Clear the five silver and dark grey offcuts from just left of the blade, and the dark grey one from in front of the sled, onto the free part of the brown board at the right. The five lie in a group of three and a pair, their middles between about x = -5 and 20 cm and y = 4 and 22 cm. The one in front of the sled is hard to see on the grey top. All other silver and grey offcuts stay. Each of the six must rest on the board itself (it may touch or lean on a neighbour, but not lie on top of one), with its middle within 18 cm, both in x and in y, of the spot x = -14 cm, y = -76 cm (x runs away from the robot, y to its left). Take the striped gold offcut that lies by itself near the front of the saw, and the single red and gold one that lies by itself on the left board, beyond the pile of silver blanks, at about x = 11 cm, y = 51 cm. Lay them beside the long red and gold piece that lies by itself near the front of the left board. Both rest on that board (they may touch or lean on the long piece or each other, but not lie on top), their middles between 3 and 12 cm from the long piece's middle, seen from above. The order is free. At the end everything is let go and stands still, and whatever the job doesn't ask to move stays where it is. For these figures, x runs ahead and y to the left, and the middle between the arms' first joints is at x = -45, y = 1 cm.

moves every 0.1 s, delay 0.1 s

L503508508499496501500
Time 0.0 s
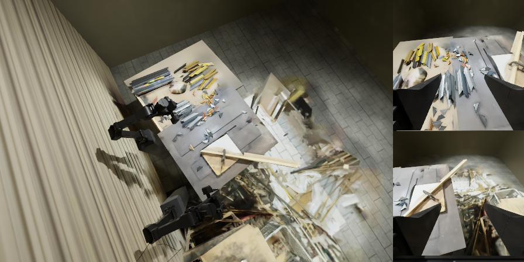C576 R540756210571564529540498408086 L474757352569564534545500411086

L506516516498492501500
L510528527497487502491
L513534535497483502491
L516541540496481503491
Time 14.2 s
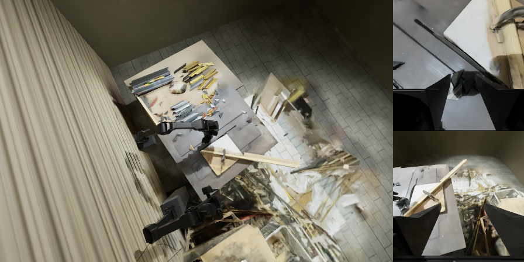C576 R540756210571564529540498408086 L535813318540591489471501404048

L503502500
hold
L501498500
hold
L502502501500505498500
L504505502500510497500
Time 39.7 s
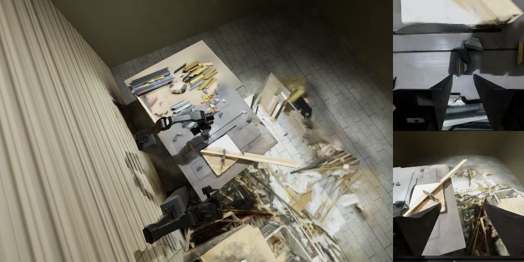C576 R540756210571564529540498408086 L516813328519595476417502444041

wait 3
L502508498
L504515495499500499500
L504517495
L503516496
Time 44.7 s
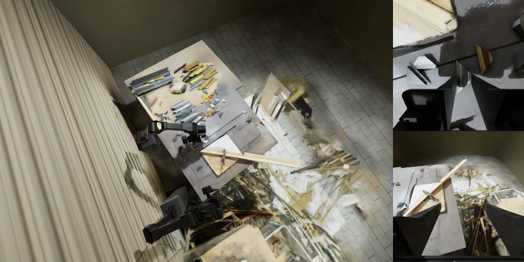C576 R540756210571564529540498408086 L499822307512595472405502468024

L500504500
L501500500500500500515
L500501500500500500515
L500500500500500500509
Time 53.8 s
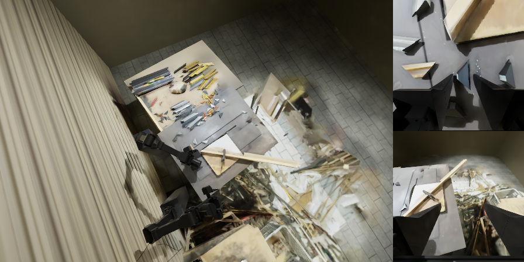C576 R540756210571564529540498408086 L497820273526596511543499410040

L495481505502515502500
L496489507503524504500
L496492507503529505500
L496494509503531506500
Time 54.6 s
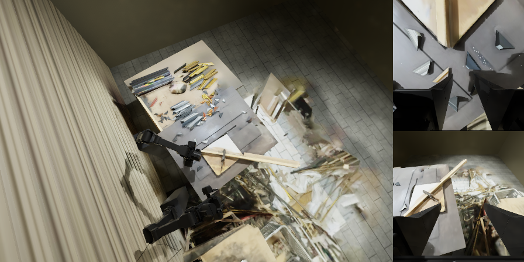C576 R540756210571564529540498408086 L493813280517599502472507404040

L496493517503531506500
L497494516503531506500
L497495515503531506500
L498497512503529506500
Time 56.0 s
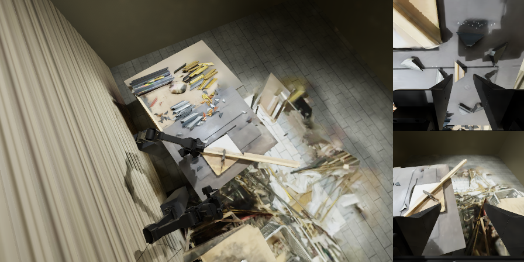C576 R540756210571564529540498408086 L491813291502600501416502445040

L499517510
L500515506
L500514502
L500515500
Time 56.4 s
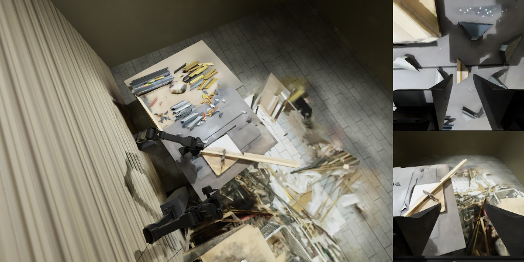C576 R540756210571564529540498408086 L491820294502600501416502446040

L500514500
L501512500
L500507501
L500502500
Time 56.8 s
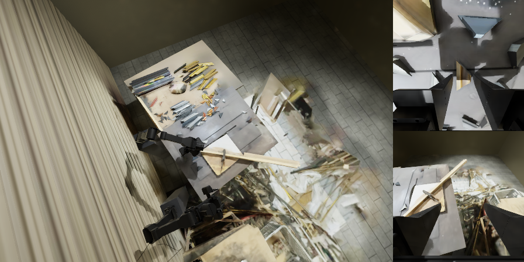C576 R540756210571564529540498408086 L491824294502600501416502446040

L500501500500501500495
L500501500500501500495
L500501500500500500492
L500501501500500500492
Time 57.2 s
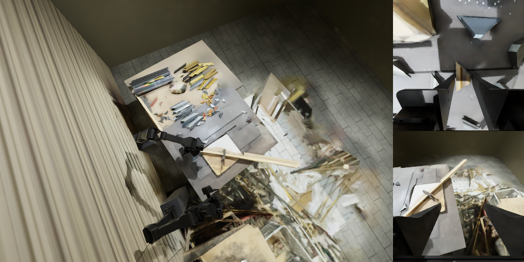C576 R540756210571564529540498408086 L491824294502600500415502447033

L499501500500500501495
L500500500500500500492
L500500500500500500495
L500501500500500500495
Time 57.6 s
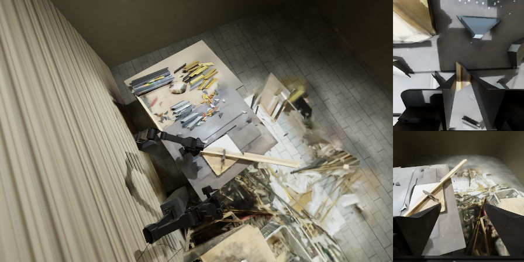C576 R540756210571564529540498408086 L491824294502600500415502447025

L500495500500500500492
L499490500500500501495
L500483500500500500495
L500480500500500499495
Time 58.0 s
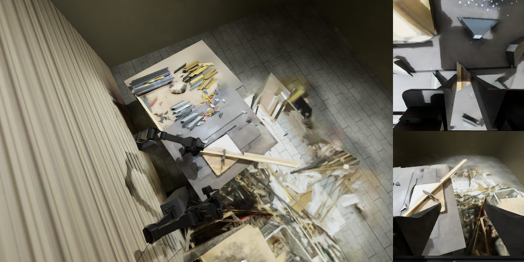C576 R540756210571564529540498408086 L490821294501600500415501447024

L501486500500500499506
L501495500
hold
hold
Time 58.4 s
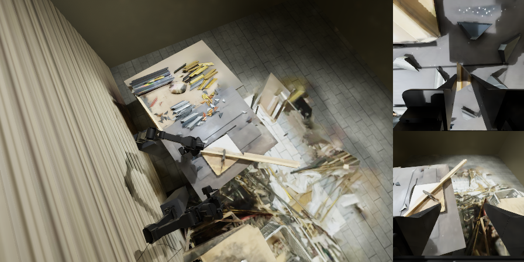C576 R540756210571564529540498408086 L491818294502600500415502447024

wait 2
L497488504500498500500
L494477507500496500500
L482471520499487500500
L472472532499479500500
L464482543500474500500
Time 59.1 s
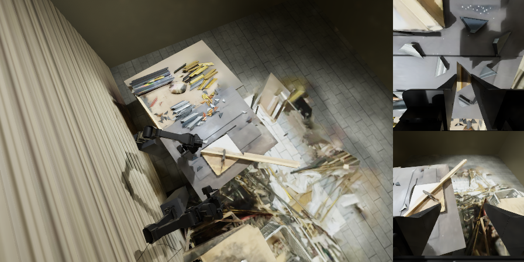C576 R540756210571564529540498408086 L484808302501600501425502434024

L459490547500474500500
L457496550500473500500
L458498550500472500500
L460499548500470500500
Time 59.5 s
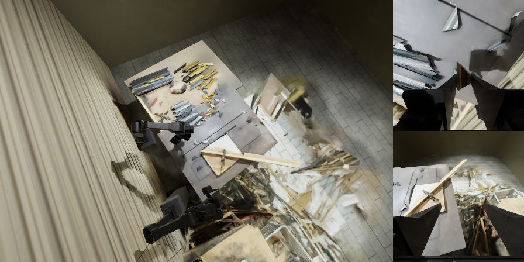C576 R540756210571564529540498408086 L468805321501600501455501411024

L460499546499468500500
L462499544499468500500
L463500543500468500500
L464500541500468500500
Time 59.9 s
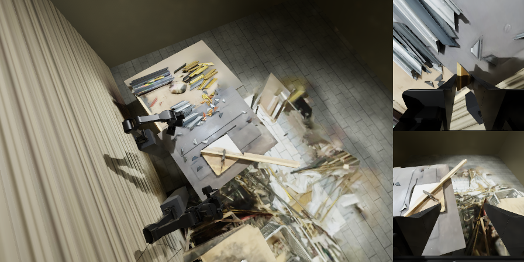C576 R540756210571564529540498408086 L452805339500600501498501400024

L465499540500467500500
L466499540500467499500
L466500540500467499500
L467504539500468500500
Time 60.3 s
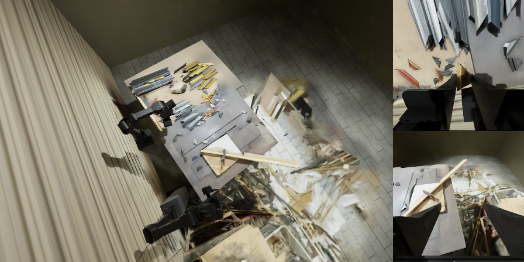C576 R540756210571564529540498408086 L439805355500600502543501410024

L467508539500468500500
L467515539500468500500
L467520539500468499500
L468530538500469499500
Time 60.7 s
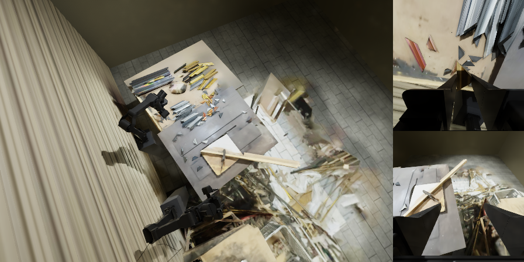C576 R540756210571564529540498408086 L426810371500600502578501437024

L469537538500469499500
L475538529500476500500
L482535521500482500500
L490528512500490500500
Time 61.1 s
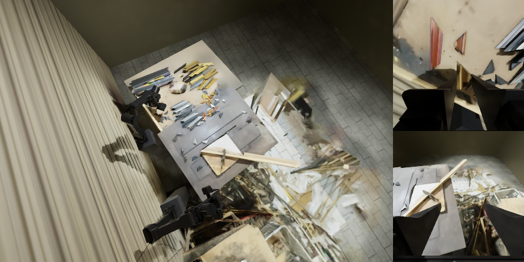C576 R540756210571564529540498408086 L416825383500600501595501468024

L495523506500495500500
L499519502
L500518501
L501510500
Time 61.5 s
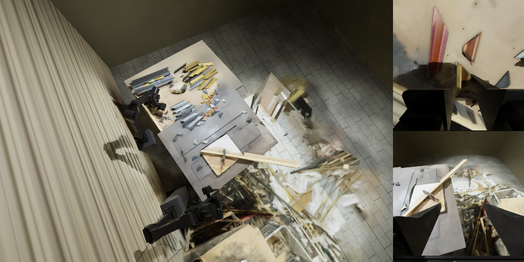C576 R540756210571564529540498408086 L415833385500600502596501472024

L500504500
L500500500500500500515
L500500499499500500515
L500500500500500500509
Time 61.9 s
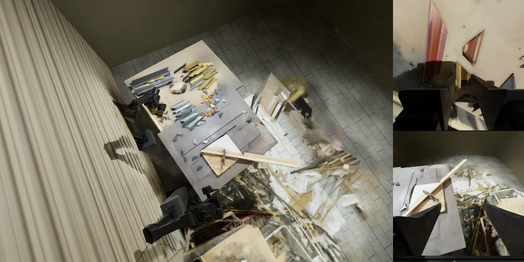C576 R540756210571564529540498408086 L415834385499600501596501472041

hold
hold
hold
hold
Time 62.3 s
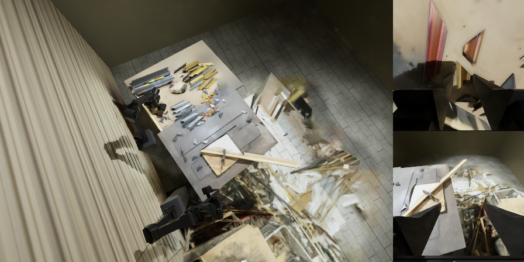C576 R540756210571564529540498408086 L415834385500600501596501472039

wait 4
L500488499
L500477498
L498465493500500499515
L496461487499500500515
L495456483500500500529
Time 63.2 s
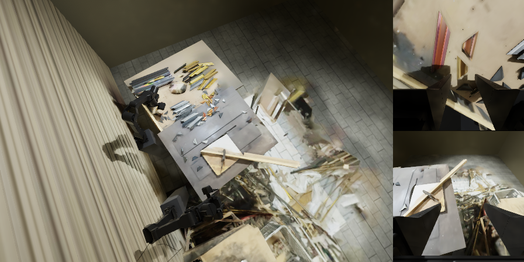C576 R540756210571564529540498408086 L414822383500600502596501473056

L493455478500500500520
L494464482500500500521
L496474487500500500507
L498487494500500500506
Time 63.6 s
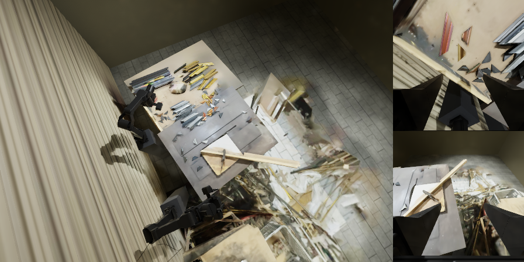C576 R540756210571564529540498408086 L412807376500600501596501472086

L500496498
hold
hold
R494510507500499502500
R488520515499498505500
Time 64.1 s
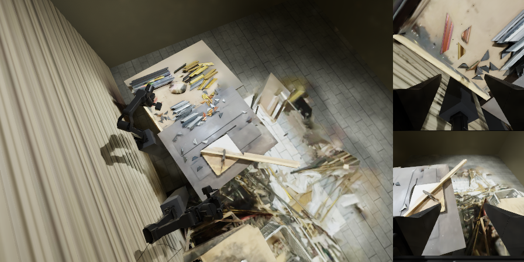C576 R539757211570565529540498408086 L412806375500600502596501472086

R479534525498496508488
R473543531497495510488
R469549536496494511490
R469549537496494511495
